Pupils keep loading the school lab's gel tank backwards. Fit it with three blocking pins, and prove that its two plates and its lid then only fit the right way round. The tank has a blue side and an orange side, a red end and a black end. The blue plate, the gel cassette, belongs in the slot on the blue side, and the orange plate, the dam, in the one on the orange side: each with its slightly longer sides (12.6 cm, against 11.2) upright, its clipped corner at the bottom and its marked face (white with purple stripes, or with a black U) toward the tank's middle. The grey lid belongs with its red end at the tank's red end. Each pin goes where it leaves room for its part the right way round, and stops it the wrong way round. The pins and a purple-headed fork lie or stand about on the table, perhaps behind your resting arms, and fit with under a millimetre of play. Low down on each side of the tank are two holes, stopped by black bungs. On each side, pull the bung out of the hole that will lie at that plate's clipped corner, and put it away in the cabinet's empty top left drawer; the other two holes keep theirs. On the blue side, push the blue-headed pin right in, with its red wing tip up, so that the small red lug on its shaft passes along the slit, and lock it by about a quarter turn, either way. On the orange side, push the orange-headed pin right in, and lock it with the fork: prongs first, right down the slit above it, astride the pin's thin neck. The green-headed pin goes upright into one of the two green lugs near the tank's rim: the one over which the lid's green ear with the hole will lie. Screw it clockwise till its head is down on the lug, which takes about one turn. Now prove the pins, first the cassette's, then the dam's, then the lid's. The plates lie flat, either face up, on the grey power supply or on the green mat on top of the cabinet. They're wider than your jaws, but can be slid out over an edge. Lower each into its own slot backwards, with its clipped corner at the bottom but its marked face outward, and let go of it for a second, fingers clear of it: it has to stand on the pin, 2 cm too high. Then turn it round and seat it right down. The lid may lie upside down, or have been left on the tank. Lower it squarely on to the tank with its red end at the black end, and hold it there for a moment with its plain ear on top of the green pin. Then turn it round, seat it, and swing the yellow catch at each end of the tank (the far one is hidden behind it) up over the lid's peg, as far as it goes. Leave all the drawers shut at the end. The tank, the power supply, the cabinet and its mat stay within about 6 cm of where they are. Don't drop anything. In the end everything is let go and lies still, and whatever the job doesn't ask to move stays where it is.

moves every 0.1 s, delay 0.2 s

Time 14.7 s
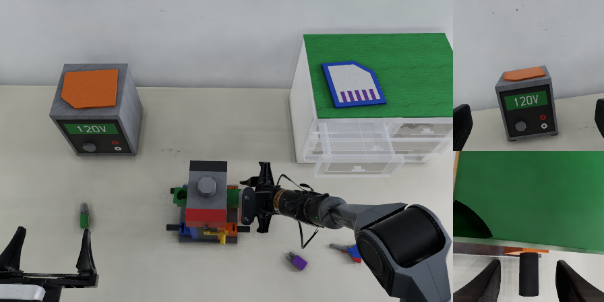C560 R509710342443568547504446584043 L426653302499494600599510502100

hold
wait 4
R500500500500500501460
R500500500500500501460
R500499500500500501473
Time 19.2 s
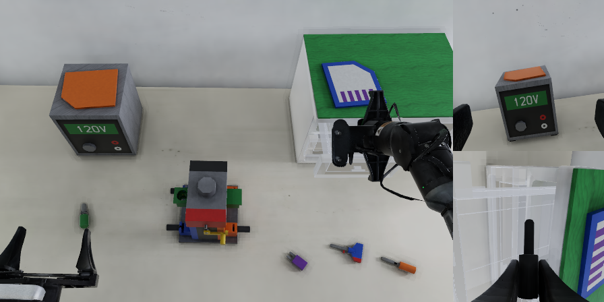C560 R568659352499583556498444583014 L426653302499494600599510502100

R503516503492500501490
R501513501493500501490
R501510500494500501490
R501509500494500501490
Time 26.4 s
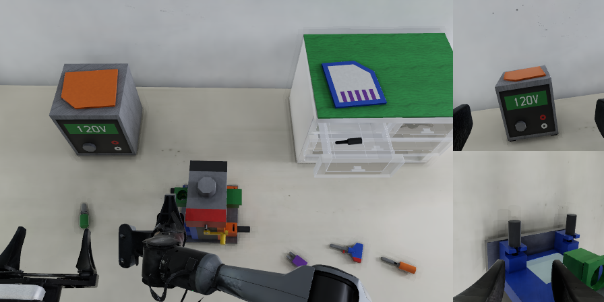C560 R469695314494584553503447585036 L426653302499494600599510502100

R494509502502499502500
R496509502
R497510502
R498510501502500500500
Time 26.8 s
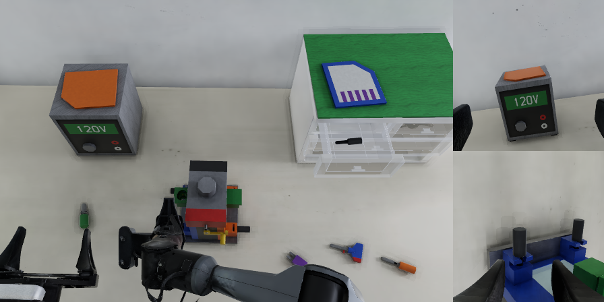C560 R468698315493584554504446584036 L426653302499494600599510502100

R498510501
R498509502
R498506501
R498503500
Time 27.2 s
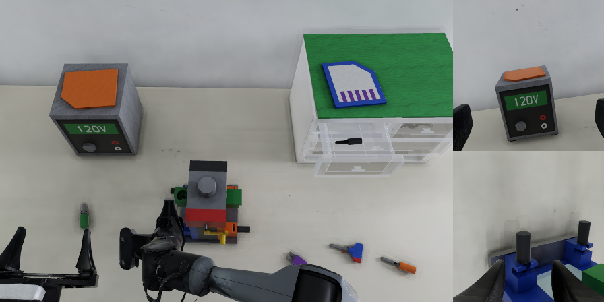C560 R468701315494583555504445584036 L426653302499494600599510502100

hold
hold
hold
hold
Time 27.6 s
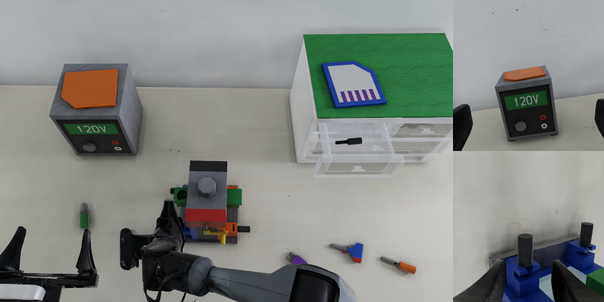C560 R468702315494583555504445584036 L426653302499494600599510502100

hold
hold
hold
hold
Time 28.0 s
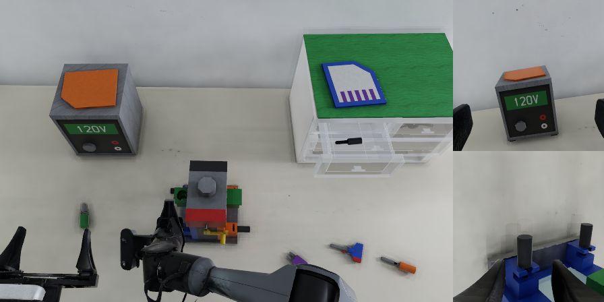C560 R468702316494583556504445583036 L426653302499494600599510502100

R498506502
R497512505500499501500
R496515507
R496515508
R498513509501500501500
R499507508
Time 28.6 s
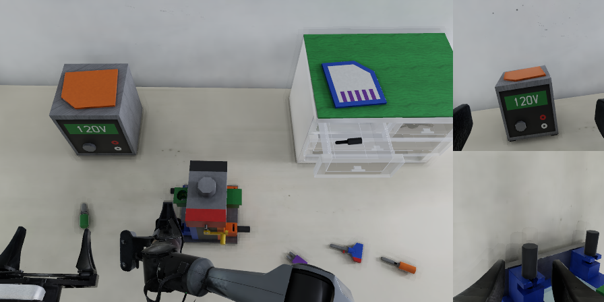C560 R467706316492583555502445583036 L426653302499494600599510502100

R498505507
R500506507
R500508508
R500508508
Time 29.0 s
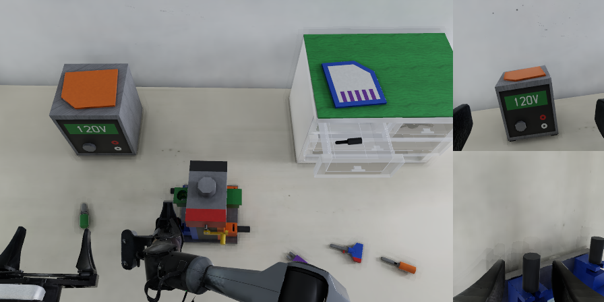C560 R466708318491582556503444583036 L426653302499494600599510502100

R500506508
R499502506
R498499505
R498498504
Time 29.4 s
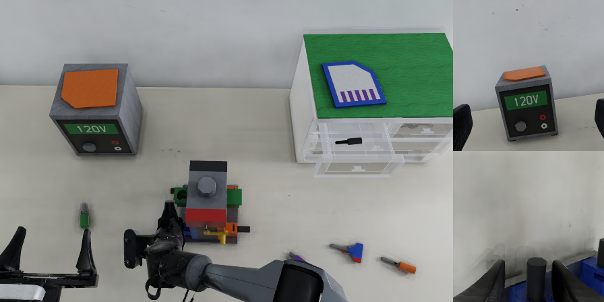C560 R467711319492583556502444583036 L426653302499494600599510502100

R498498504
R499498504
R499499504
R499499503
hold
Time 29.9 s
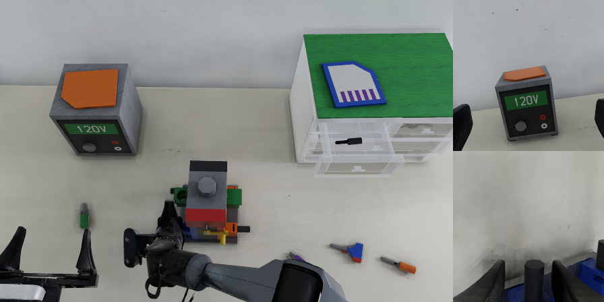C560 R466711320491582556503444583036 L426653302499494600599510502100

R500500501500500500464
R500500500500500500464
R500500500500500500479
R500500499499500500487
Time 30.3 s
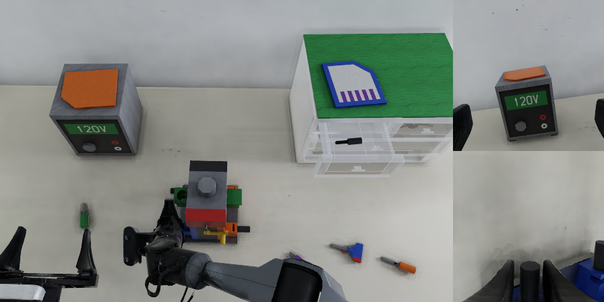C560 R466711320491582556503444583014 L426653302499494600599510502100

R500500499499500500487
R500500499500500500487
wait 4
R493500498
R486500497
R481500498
R481500498
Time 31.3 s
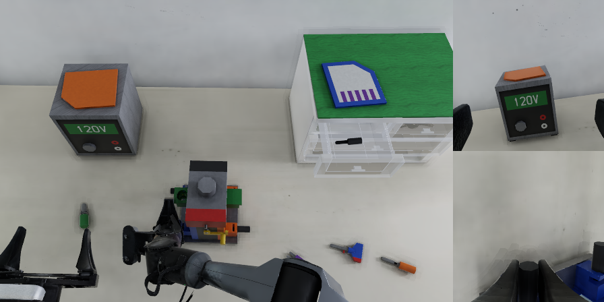C560 R464710321490582556505444583014 L426653302499494600599510502100

R482499499
R483499500
R487486513500501502490
R490475525500503505490
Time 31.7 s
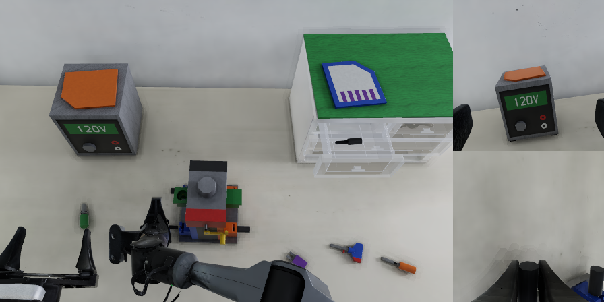C560 R457710321490582557505444582014 L426653302499494600599510502100

R496461537501504508490
R503453547502507510490
R513449549502508510490
R518444546501508511490
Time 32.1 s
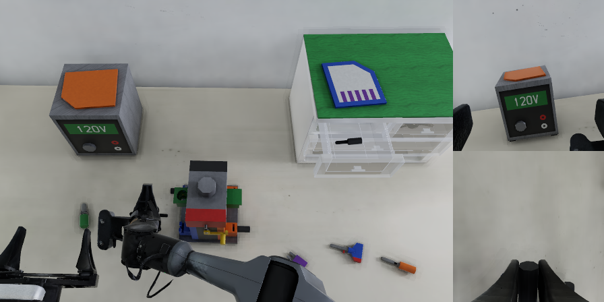C560 R453701331485580558512444582014 L426653302499494600599510502100

R524440540501508511490
R529439535500509511490
R537442527499510510490
R543445522498512510490
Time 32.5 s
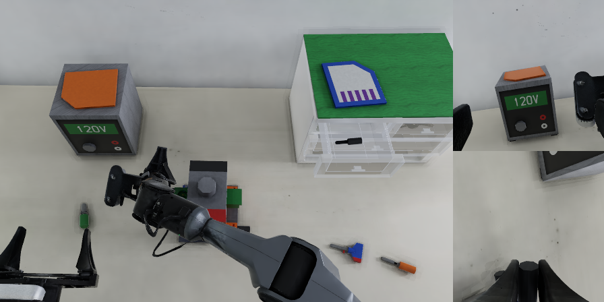C560 R460685345481578560526445579014 L426653302499494600599510502100

R544456515497512508490
R544467511496511506490
R542476508496511505490
R530485504497508504490
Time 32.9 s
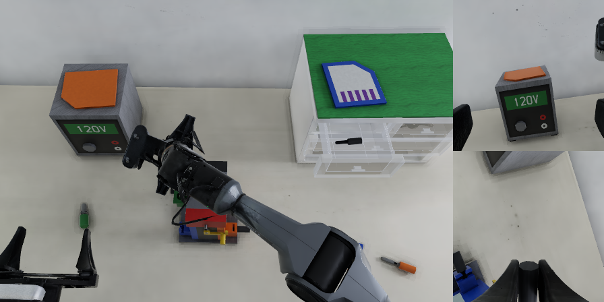C560 R473669352481577561541450576014 L426653302499494600599510502100

R531487503497509504490
R535486503496510505490
R541484504495512506490
R531486504497509505490
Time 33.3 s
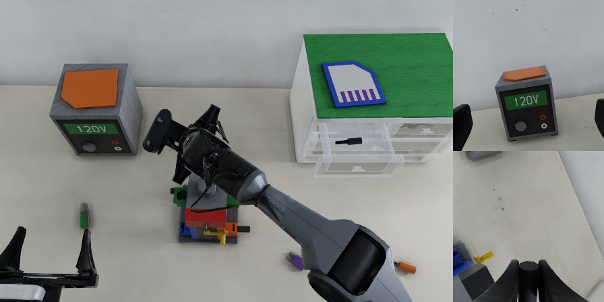C560 R484665353484578560550454573014 L426653302499494600599510502100

R532487503497509505490
R536488501496510506490
R542487501496512507490
R532489502497510505490
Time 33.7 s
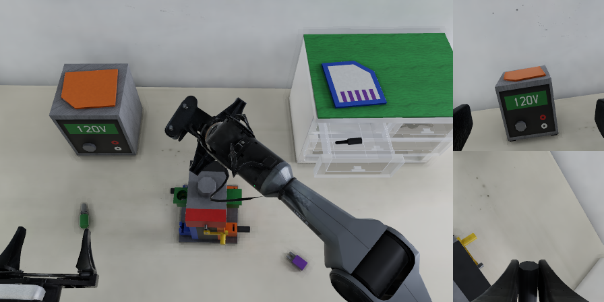C560 R495661354486580559560459569014 L426653302499494600599510502100

R532489502497510505490
R535490501497510506490
R543489500496512507490
R533491500497510505490
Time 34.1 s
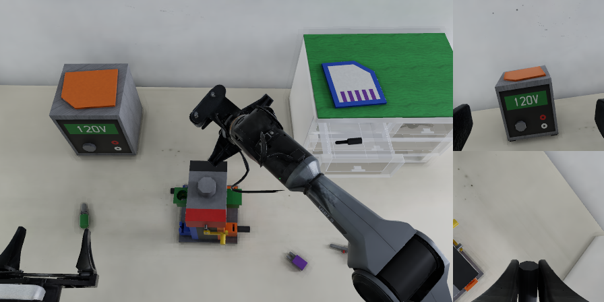C560 R505658356488580558568464564014 L426653302499494600599510502100

R532491500497510505490
R536491499497511506490
R543491498496513507490
R533492498497510505490
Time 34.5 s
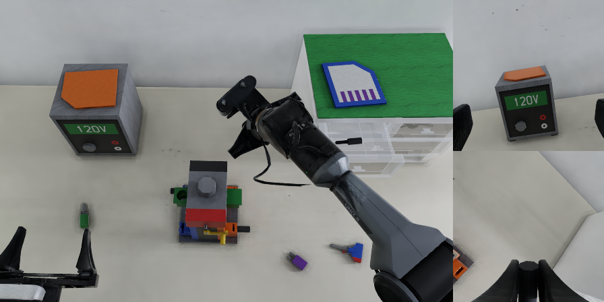C560 R518655356490582557578471556014 L426653302499494600599510502100

R533493497497510505490
R536495496496511506490
R543495497496513507490
R533495497497510505490
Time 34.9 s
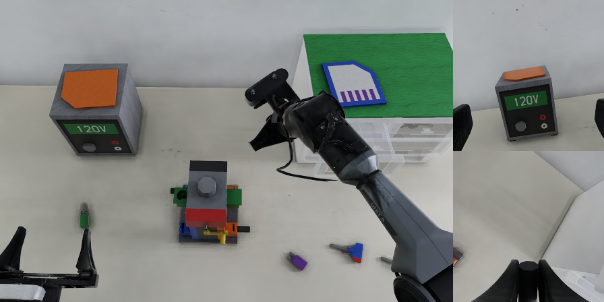C560 R530653356492583555585477547014 L426653302499494600599510502100

R532497497497510505490
R535499496496512506490
R542500496495514506490
R544507496495515506490
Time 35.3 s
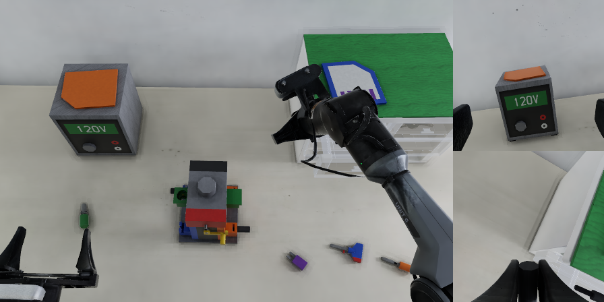C560 R540652356494584554591482538014 L426653302499494600599510502100

R542513497495514506490
R540518498494514507490
R534523501495513507490
R528526503497511506490
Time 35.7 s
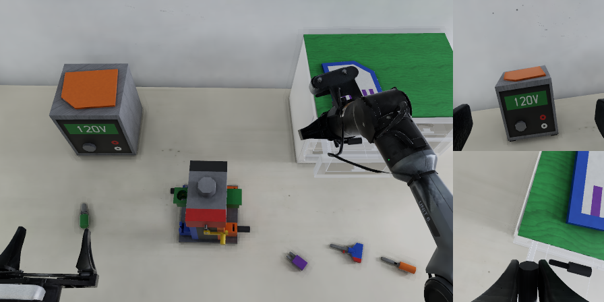C560 R556656355498587548597490521014 L426653302499494600599510502100

R522527505497509504490
R517526505498507504490
R510517504499505503490
R508514502499504502490
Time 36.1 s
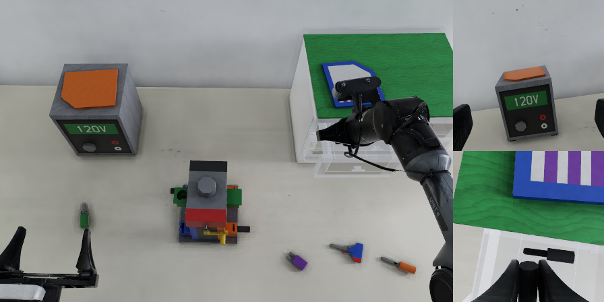C560 R565664355499589545599496511014 L426653302499494600599510502100

R508513502499504502490
R508513501499504502490
R508513501499503502490
R506511501499503502490
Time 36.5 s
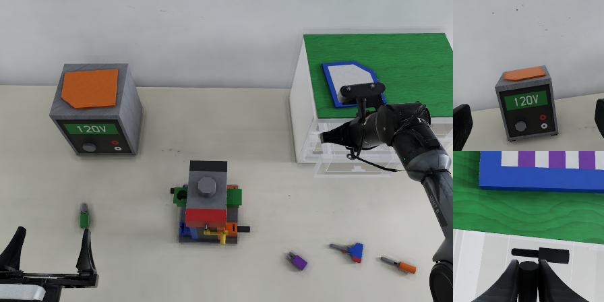C560 R568668355499590544600497508014 L426653302499494600599510502100

R506510501499503502490
R506510500499503502490
R506510500499503502490
R505508501
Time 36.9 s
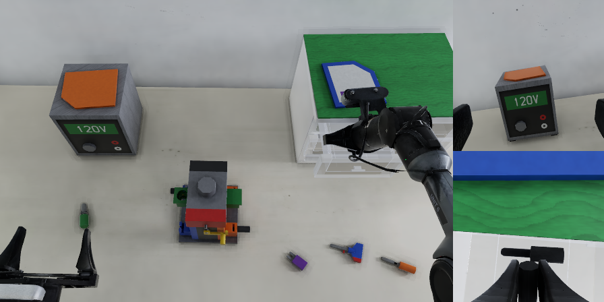C560 R570671355499590543600498505014 L426653302499494600599510502100

R503506501
R501504501
R501503500
R500503500
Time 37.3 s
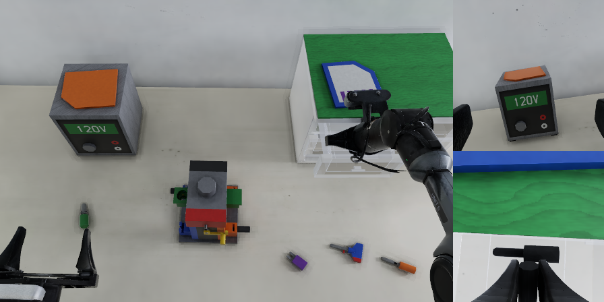C560 R571672355499591542600499503014 L426653302499494600599510502100

R500502500
R500502501
R501501501
hold
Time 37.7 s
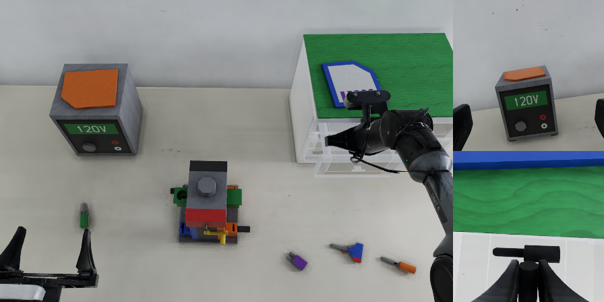C560 R571673355499590543600500503014 L426653302499494600599510502100

hold
hold
hold
R500500500500500500515
R500500500500500500515
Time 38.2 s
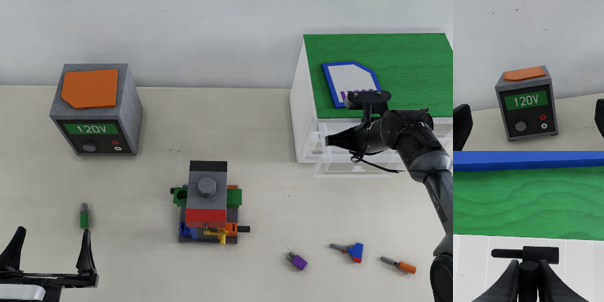C560 R571673355499590543600500503014 L426653302499494600599510502100

R500500500500500500512
hold
hold
hold
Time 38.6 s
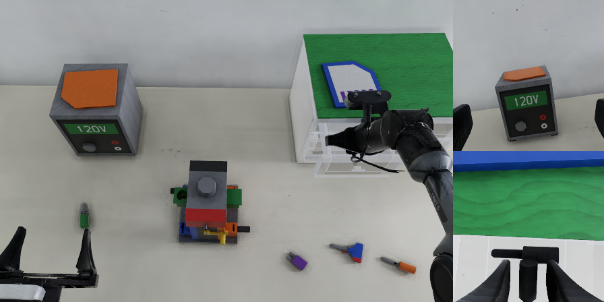C560 R571673355499590543600500503028 L426653302499494600599510502100

hold
R500487499
R500474499
R501463489506500501492
R503457478512499502492
R504464467518499502487
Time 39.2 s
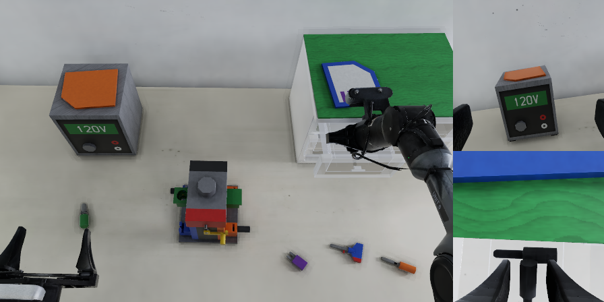C560 R571668355499590544600500503025 L426653302499494600599510502100

R504472464523499502491
R502486465525499502491
R502495467526499502495
R500507472526500501492
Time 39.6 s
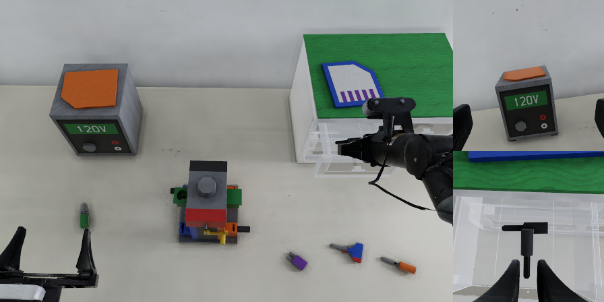C560 R572660344496581559600503503011 L426653302499494600599510502100

R498515477526501500495
R497519482525502499500
R496520484524502499500
R497515490521502498500
